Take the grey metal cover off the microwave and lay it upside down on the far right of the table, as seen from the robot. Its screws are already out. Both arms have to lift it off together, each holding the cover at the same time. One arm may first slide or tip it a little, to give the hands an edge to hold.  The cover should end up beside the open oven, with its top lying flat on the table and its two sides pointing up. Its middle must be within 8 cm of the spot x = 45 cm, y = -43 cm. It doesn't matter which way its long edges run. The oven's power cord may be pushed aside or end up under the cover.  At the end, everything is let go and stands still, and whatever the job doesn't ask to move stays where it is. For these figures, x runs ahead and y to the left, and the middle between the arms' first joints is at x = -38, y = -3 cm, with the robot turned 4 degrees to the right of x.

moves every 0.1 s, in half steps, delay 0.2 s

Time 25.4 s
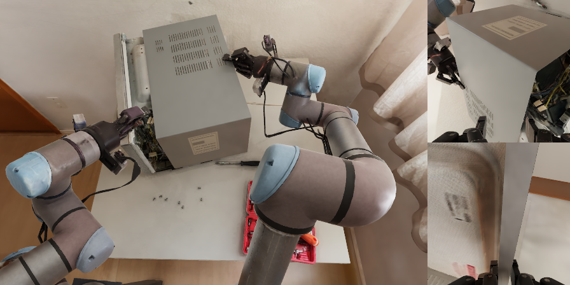C563 R503658411416520550473404494018 L445644345544550575437577486051

R504516506500500500540
R504518506500502500540
R505526509500502500540
R507532509498504499540
R508528508497502501538
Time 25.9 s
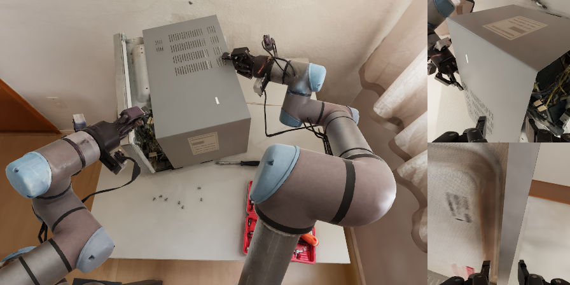C563 R503659411415520549473404492043 L445644345544550575437577486051

R508530508497504501526
R508532508497504501524
R508530508498504499514
R506530507
R506530507
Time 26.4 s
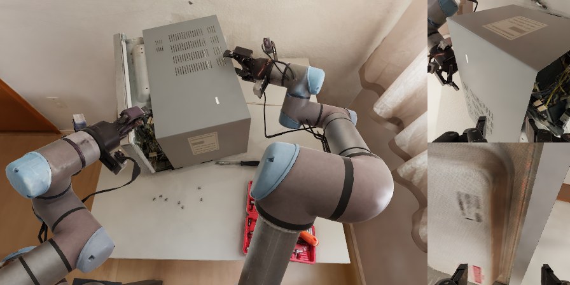C563 R503662412416520550473404493086 L445644345544550575437577486051

R506530507
R506526507
R506526507
R506524507499502502500
R506524507
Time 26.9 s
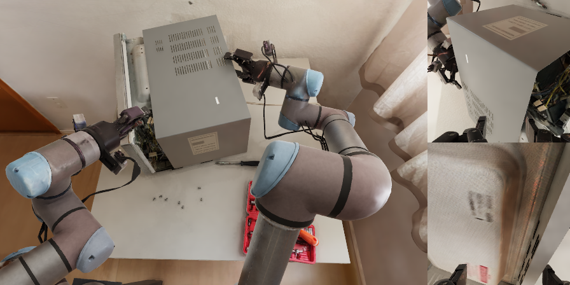C563 R504665412416520551473404493088 L445644345544550575437577486051

R506522507
R506520507
R504518506
R504518506
R504518506
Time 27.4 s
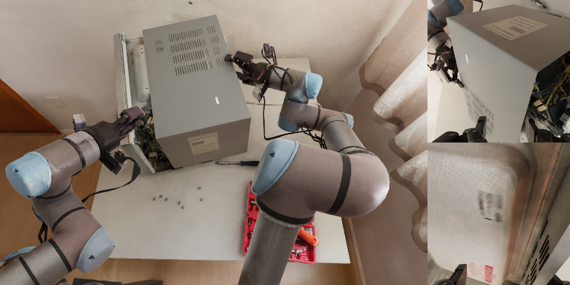C563 R504667413417519552473404493088 L445644345544550575437577486051

R504518506498502499500
R505520504
R507520505
R507522505
R504522506
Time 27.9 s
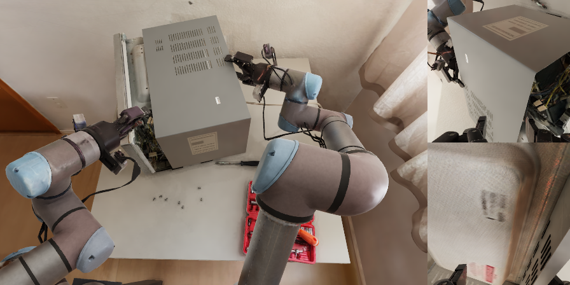C563 R504668413417519552473404492088 L445644345544550575437577486051

R504524506
R504524506497504501500
R506524507
R506522507
R504522506
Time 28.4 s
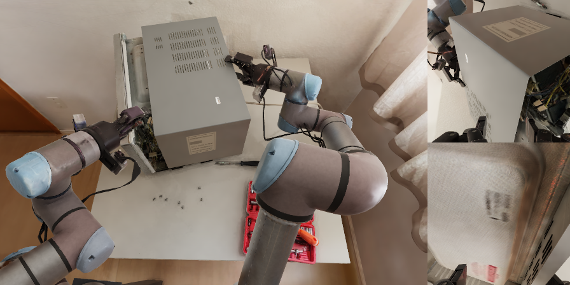C563 R504669413417519552473404492088 L445644345544550575437577486051

R505520504
R505518504
R505516504
R505516504
R505514504
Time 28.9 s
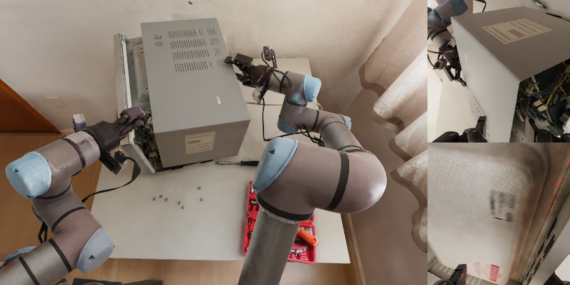C563 R505670414417519553473404492088 L445644345544550575437577486051

R505514504
R505514504
R505514504
R505514504 L502508510501500503494
R505514504 L507514520501500503494
R505514504 L514528543500500506494
R505514504 L522536561499500508490
R505514504 L529544571499500508500
R505514504 L534548578
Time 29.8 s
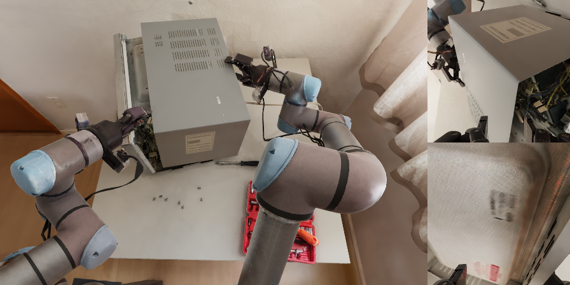C563 R505670414417519553473404492088 L446646347543550575436576486046

R505514504 L534546569
R505514504 L531540561
R505514504 L523530544
R505514504 L516522533
R501506503 L511512520501500498460
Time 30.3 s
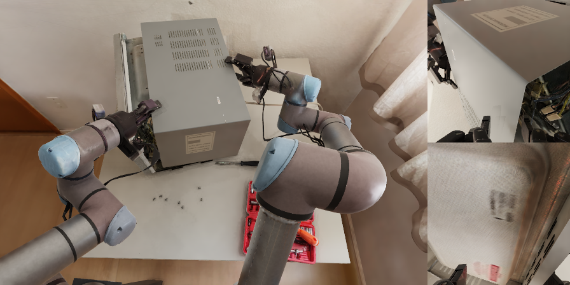C563 R505670414417519553473404492088 L450652357542552575434574485041

R499500502 L505506513501500498460
R492482499 L501502507501500498460
R486464496496504500500 L500500504
R479452493496504500486 L499500502500500500470
R475442492497504501487 L499500502500500500475
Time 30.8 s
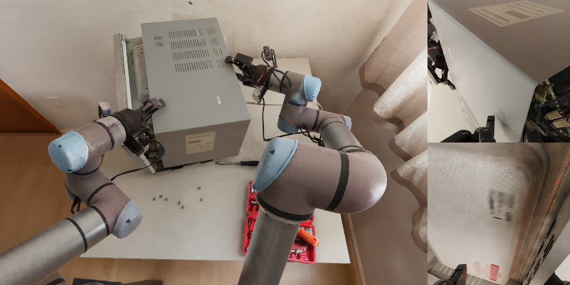C563 R505669414417519553473404493088 L452654360542552575434574486028

R482456492497502501467 L499500502500500500475
R487472495498502499467 L499500502500500500475
R493486497498502499460
R496496500498502499460
R497500501498500499460
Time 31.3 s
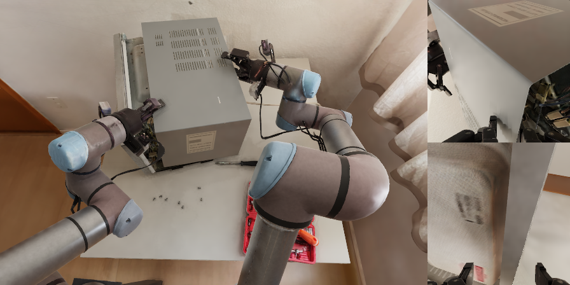C563 R502662412418520554473404494068 L452654360542551575435574486025

R499502502499500502460
R499502502499500502460
R499502502500500500466
R499504502500500500475
R499504502500500500475
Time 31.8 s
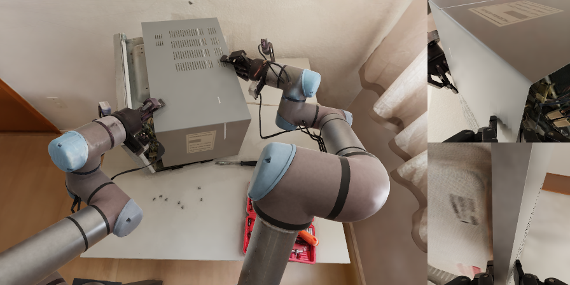C563 R501661412418520554473404495025 L452654361542551575435574486025

R502504501500500500475
R502504501
R502504501
R502504501
R502504501
R502504501
R502504501
R502504501
R502504501
R502504501
R502504501
R502504501
R502504501
R502504501
R502504501
R502504501
R502504501
R503500499 L502498496
R503494497 L502494494501500498490
R505482498 L502486494500500494490
R505468498 L504478495502500490490
R509450499 L505466498504500484490
R511432500 L506456500506498481490
R511410500 L506442500506498476490
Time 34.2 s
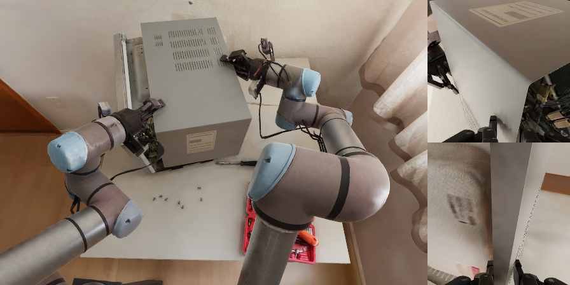C563 R501661412418520554474404495025 L452654360543551575436575486024

R513394501503498499490 L508434501507498473490
R513376501 L510422502507498468490
R514364502503498497490 L512410503509498465490
R514350502 L513402505509498463490
R514340502502498494490 L515394506509498463490
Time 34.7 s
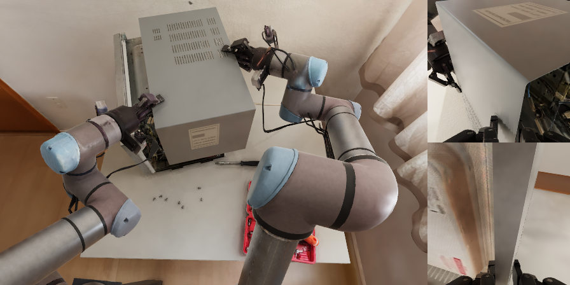C563 R503649413418520554473404496022 L454646360548544576445583487022

R513334501502498494480 L515388506510500465490
R513330499502498494481 L516384504510500465490
R500500500500500500481 L500500500500500500490
R500500500 L500500500500500500481
R501522498 L494522498498500506482
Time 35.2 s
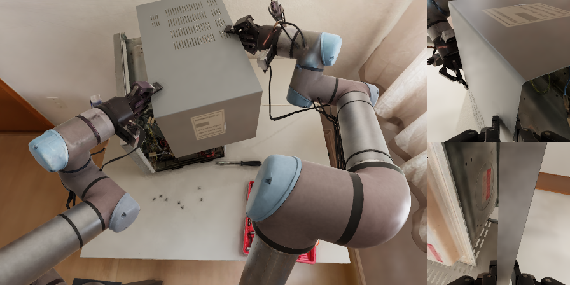C563 R505631414418522553472404496019 L456633360554532578460591490018

R500526500 L496522498498500506482
R502516501 L498512499
R502508501 L498504499
R504504502
R504502502
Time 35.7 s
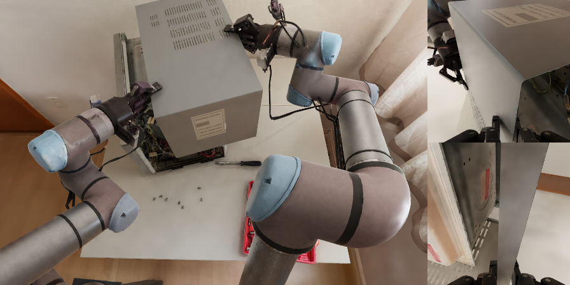C563 R504632414418521553472404495019 L456634360554533578459591489018

R504502500
R504502500
R504500500
R504498500 L499498502
R504494500 L499496502
R504488500 L499492502501500498490
R504482500 L499488502
R504470500 L501482503502500494490
R504460500503500497490 L501476503505500493490
R505446498 L500468504506500492490
R505438498506500496490 L502462505507498490490
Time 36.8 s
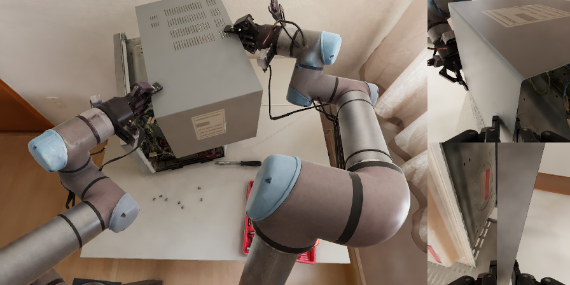C563 R504632414418521553473404496019 L456634360554533577459591489019

R505428498508500497490 L501458507507498490490
R505424498507500499490 L503454508507498490490
R506414496508500497490 L503448508507498488490
R506406496508500497490 L505444509507498488490
R506394496508500497490 L507438509508500486490
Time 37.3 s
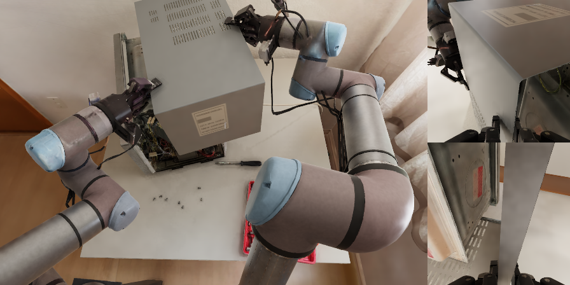C563 R505625415418522553471404495018 L457629360555529578464593491018

R500500500500500500490 L500500500500500500490
R500500500
R499514497 L498508499
R499516497 L498510499
R498512499 L498506499
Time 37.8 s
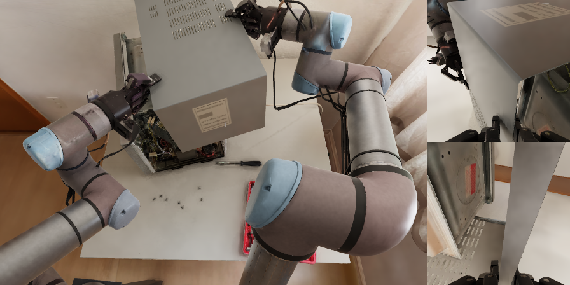C563 R505620415418522554471405494017 L457626361556527579466594492018

R500506500
hold
hold
hold
hold
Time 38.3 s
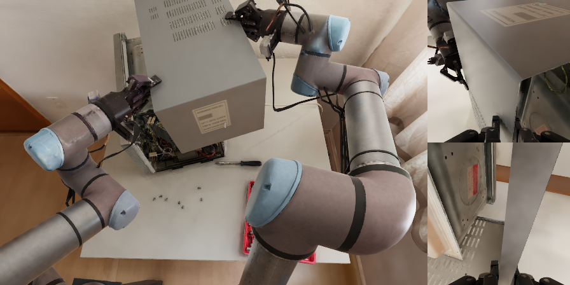C563 R505622415418522554471404494017 L457628361555528578465593492018

R501496498 L500496500
R501492498 L500494500
R501486498 L500490500502500496490
R501478498 L500484500
R501466498503500499490 L501478503502500494490
R503454499 L501472503505500493490
R503442499505500498490 L503466503506500492490
R503434499505500498490 L502462505506500492490
R503422499506500496490 L502458505507500490490
R503414499508500497490 L501454507507500488490
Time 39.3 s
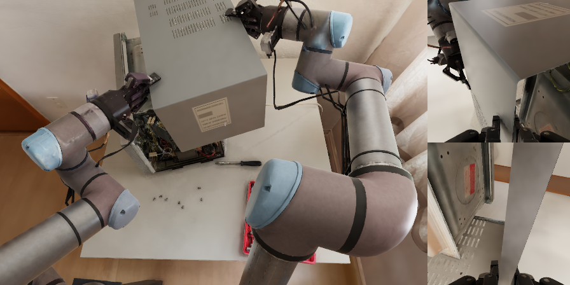C563 R505618415418522554471405494017 L457625361556525579467594494018

R503404499508498497490 L503450508507500488490
R503398499509498495490 L505448509506500485490
R504396500507500494490 L509448508507500483490
R507392499505500493490 L514448508505500483490
R507408499505500493490 L515458506504500484490
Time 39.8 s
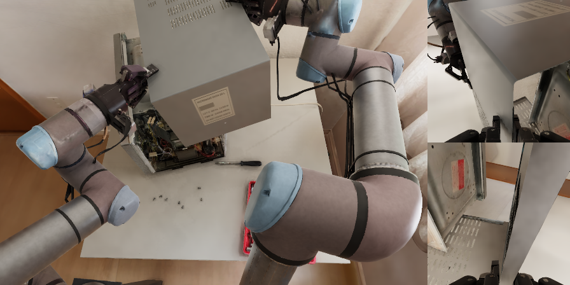C563 R506607415418521554469405491015 L458617361558518580473596497018

R507424499502500494490 L515470506503500488490
R507440499 L513480505502500490490
R505452498502500496490 L511486505501500492490
R505460498 L511490505500500494490
R505464498 L509494504
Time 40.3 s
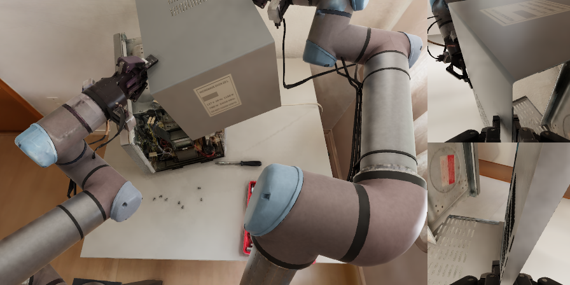C563 R506595416419523554467406489013 L459611362559512580480598500018

R503468497503500497490 L509494504500500496490
R503470497 L507496503
R503472497 L507498503500500496490
R503474497 L507498505
R503476497502502496490 L507500505
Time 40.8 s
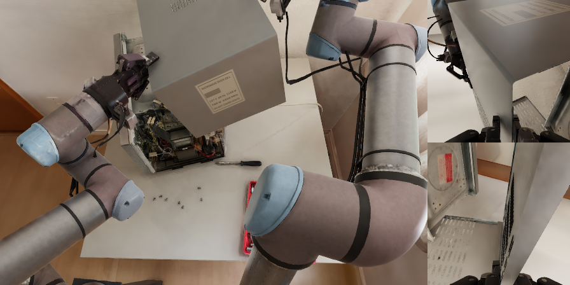C563 R507592416419524554465407489013 L460609362559510580483599501018

R503478497 L505500504
R502478496 L505500504499500497490
R502478496 L506500502
R502480496 L506500502
R502480496 L506500502499500497490
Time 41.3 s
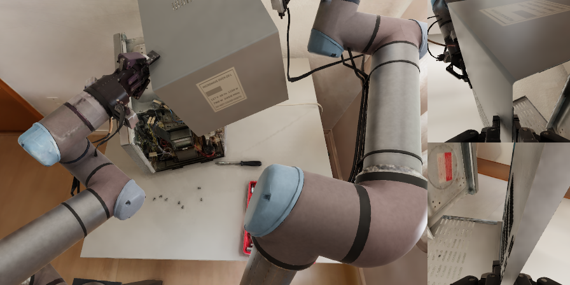C563 R507590416420524554464407489012 L461608362559508580485599501018

R502480496 L506500502
R502480496 L505500504
R502480496503500499490 L505500504501500498490
R501480498 L505500504
R501480498 L505500504
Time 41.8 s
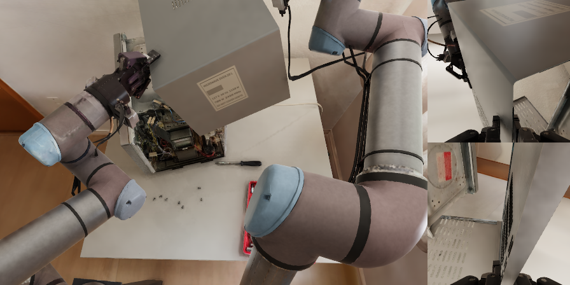C563 R508589416420525554464407489012 L461607362559508580486599501018

R501482498 L505500504501500498490
R501484498501500498490 L506502502
R501488498 L506504502
R501490498 L503504503
R499490497 L503504503
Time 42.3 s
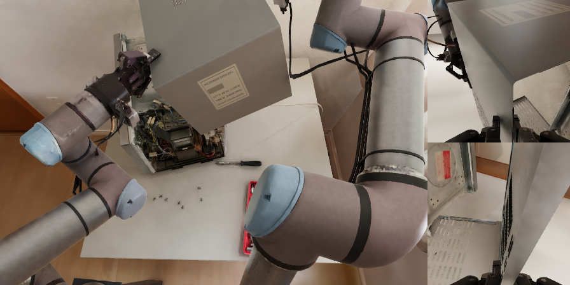C563 R508587416420525555463408488012 L462607363559506580487599502018

R499492497 L503504503
R499492497 L501504503
R499492497 L501504503
R499492497 L502504501
R499492497
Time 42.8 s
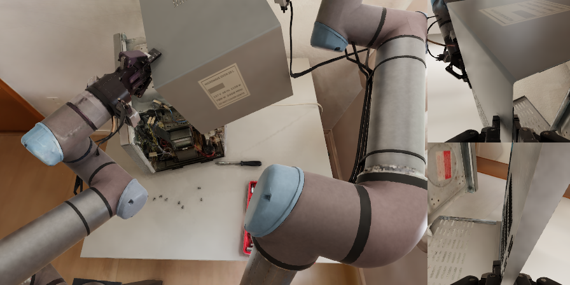C563 R508586416420525555463408489012 L462607363559506580487599502018

R499494497
R499494497
R499494497
R499496497
R498482495503500499490 L502502501499500497490
R498470495503498497490 L502500501
R500462496504498495490 L506496502500500496490
R502458496504500495490 L508492501500500494490
R504454500503500493490 L512486503502500490490
R506450500503500493490 L517484505503500488490
R510442502503500488490 L523480508503500484490
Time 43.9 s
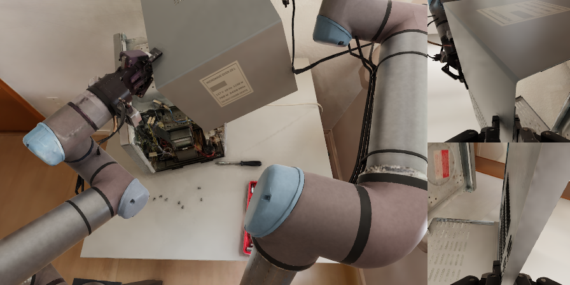C563 R508582415420526555462409487012 L463606363560505580489599502019

R512436503504500486490 L527478507504500480490
R510432502504500480490 L534478508504500476490
R509428499504502476490 L536480507505502472490
R511438474504502471490 L540494482504502469490
R510450450505502467490 L544506458503502467490
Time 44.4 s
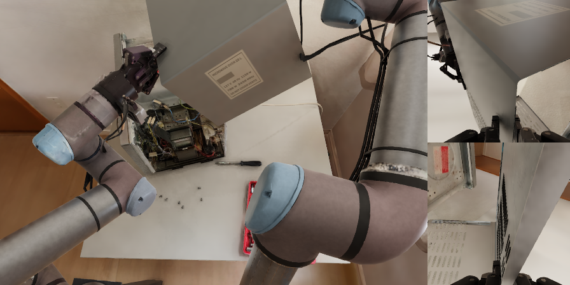C563 R509572415422530555456412485012 L467603364560498580498600504019

R513470419502502468490 L546522426503500467490
R515480393504500469490 L548532401502500468490
R514490375504500471490 L548542386502500470490
R513502367502500470490 L550550378502500470490
R507504362503500467490 L550558376503500467490
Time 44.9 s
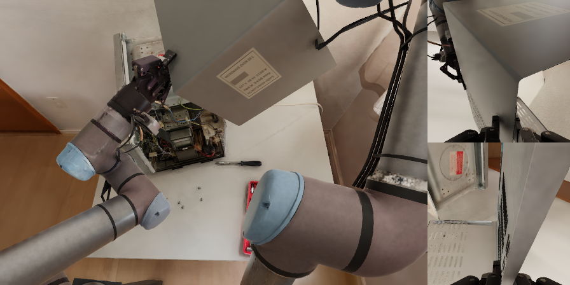C563 R511565407428541557442420484011 L474604356559486579515599506019

R500504361506502461490 L550562376506500461490
R492506371506502459490 L548564388506500459490
R485506383506502459490 L543564399506500459490
R480508403507500464490 L535558417507500464490
R479508422507500468490 L528552434505500467490
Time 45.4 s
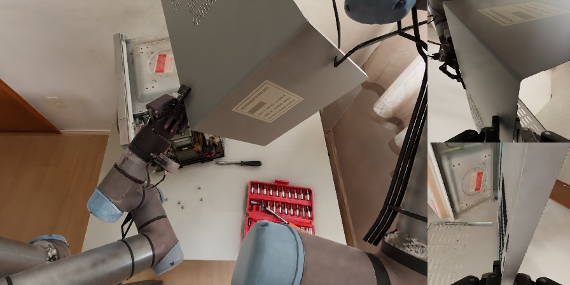C563 R511565387437552558429432483011 L482612338556473579533594509019

R481508442505500474490 L520542452504500476490
R485506459504500480490 L514532467503500482490
R489504474504500486490 L509522480503500488490
R495502485503500493490 L505514489500500494490
R497500492 L502508494
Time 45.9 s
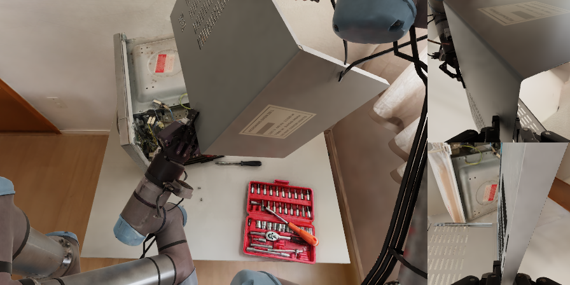C563 R508566375446559559419445481011 L486619329551463578547587511019

L501506498
hold
hold
hold
hold
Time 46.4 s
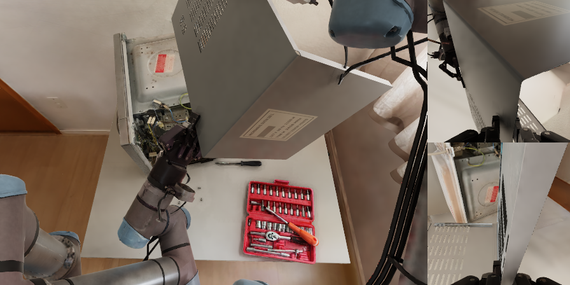C563 R508566374447560560418447481011 L487620327550461577549586511019

L500502500500500500540
L500502500500500500540
L500502500500500500540
L500502500500500500540
L500502500500500500540
L498500499500500500540
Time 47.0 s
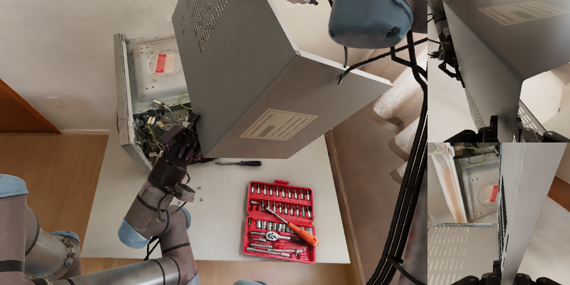C563 R508566374447560560418447480011 L487620327550461577549586511031

L498500499500500500534
L498500499500500500529
L500500500500500500526
L500500500500500500514
hold
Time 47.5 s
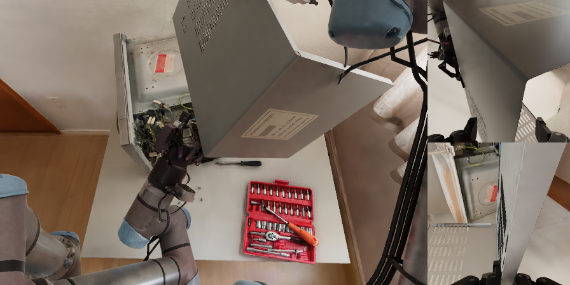C563 R508566374447560560418447480011 L487620327550461577549586511078

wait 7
L496504498498500504500
L493510497499500508500
L483522495497500518500
L473534491494500526500
R508500497502498496490 L452540484491500537500
